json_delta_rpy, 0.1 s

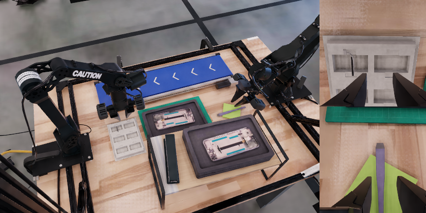R -23 -225 69, 1 59 -81, 100 -1 1, 22. L 56 240 68, -1 1 -100, -1 -100 -1, 23. Camera -526 279 894, 57 -19 -80, -32 -95 0

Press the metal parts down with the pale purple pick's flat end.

{"right": {"grip": 0.29}, "left": {"position": {"x": -1.1, "y": 9.1, "z": -3.4}, "grip": 0.30}}
